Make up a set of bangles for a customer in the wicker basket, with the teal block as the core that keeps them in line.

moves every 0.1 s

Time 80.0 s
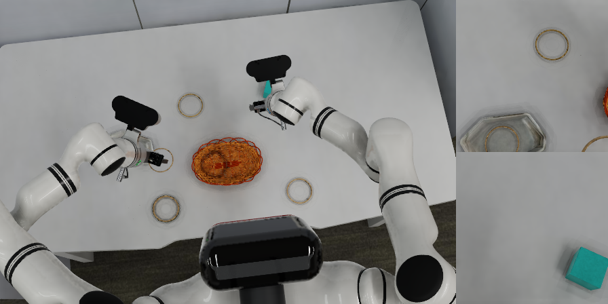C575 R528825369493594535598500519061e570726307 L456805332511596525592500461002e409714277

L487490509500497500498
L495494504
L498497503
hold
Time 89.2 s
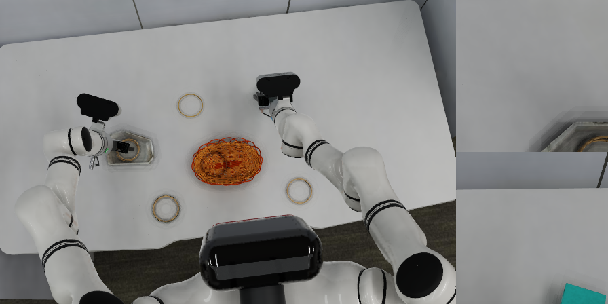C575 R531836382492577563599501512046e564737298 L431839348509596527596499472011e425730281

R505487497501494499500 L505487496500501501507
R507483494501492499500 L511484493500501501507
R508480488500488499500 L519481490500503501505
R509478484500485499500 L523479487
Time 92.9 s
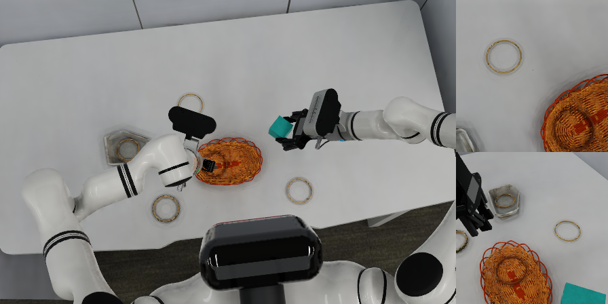C575 R534799343440577521534500594046e610694303 L485810328509596527595500468018e429725287

L508512502
L508512502
L508512502
L508512502
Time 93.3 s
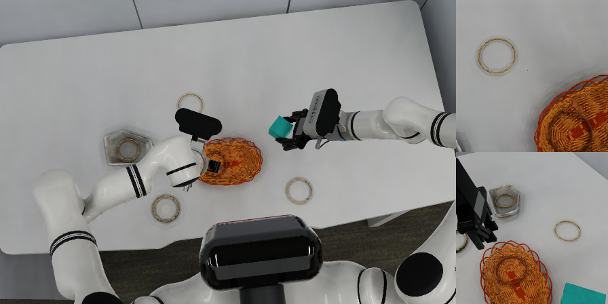C575 R534799343440577521534500594046e610694303 L488815329509596527595500468018e432728287

L508512502
L508512502
L508512502
L508512502
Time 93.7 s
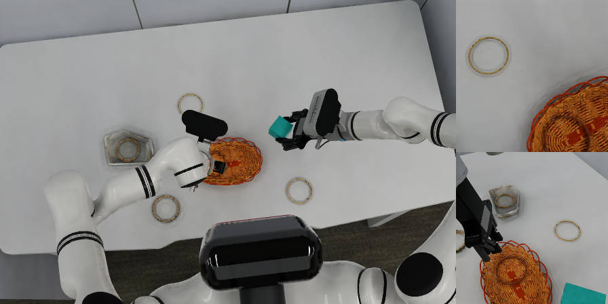C575 R534799343440577521534500594046e610694303 L491820330509596527595500468018e436730287

L508512501
L508512501
L508512502
L508512502
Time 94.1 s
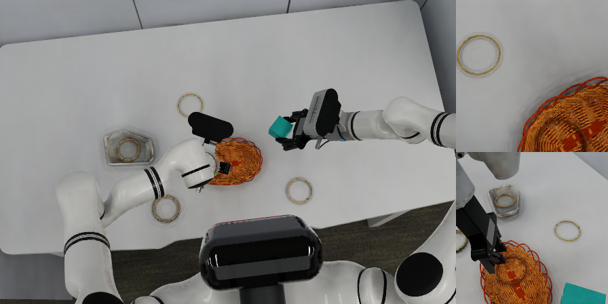C575 R534799343440577521534500594046e610694303 L494825331509596527595500468018e440732287

L508512502
L508512502
L508512502
L508511501
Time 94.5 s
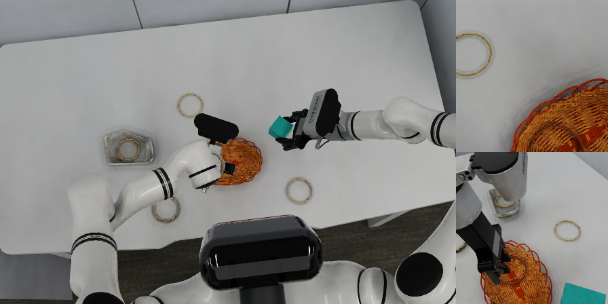C575 R534799343440577521534500594046e610694303 L496829331509596527595500469018e444734287

L505507501
L504506501
L504508502
L505509501
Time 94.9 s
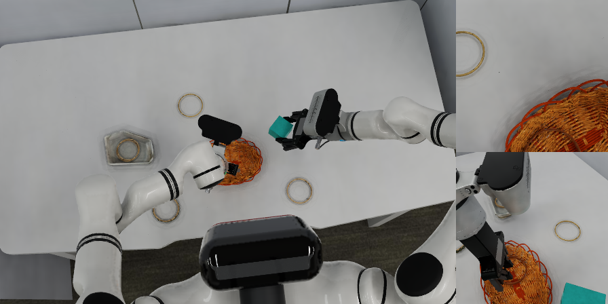C575 R534799343440577521534500594046e610694303 L498832332509596527595500468018e447735286

L505508501
L503506501
L503505501e504496504
L502506501e504495505
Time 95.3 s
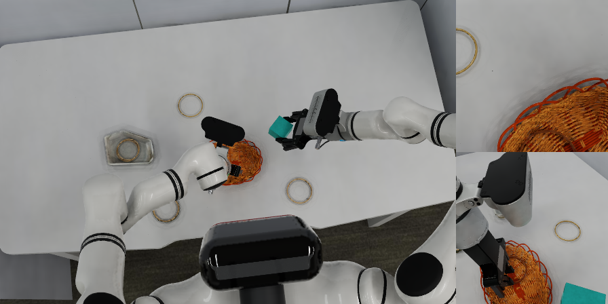C575 R534799343440577521534500594046e610694303 L500835332509596526595500468018e449735286

L501505502
L500505502
L502505500
L502504500
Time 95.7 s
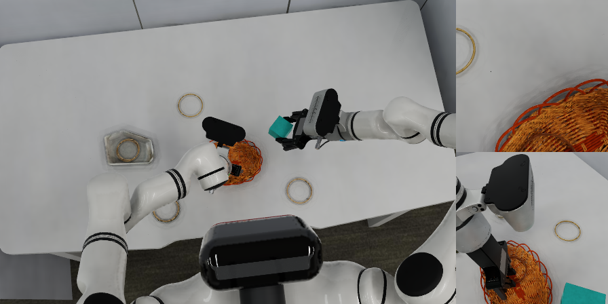C575 R534799343440577521534500594046e610694303 L500837332509596527595500468018e451735287

L501503500
L500503500
L500503500e502495504
L500503500e502494505
